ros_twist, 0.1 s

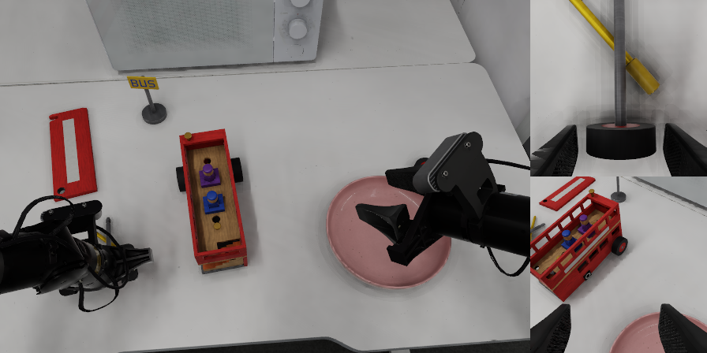R 256 -217 228, 57 60 -56, 70 -72 -6, 61. L 255 178 31, 25 6 -97, 18 -98 -1, 59. Camera 0 -54 693, 53 -4 -85, -7 -100 0

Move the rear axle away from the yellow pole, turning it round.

right_twist: {linear: {x: 0.000, y: 0.000, z: 0.000}, angular: {x: 0.00, y: 0.00, z: 0.00}}
right_gripper: {position: 0.060}
left_twist: {linear: {x: 0.000, y: 0.000, z: 0.000}, angular: {x: 0.00, y: 0.00, z: 0.00}}
left_gripper: {position: 0.058}
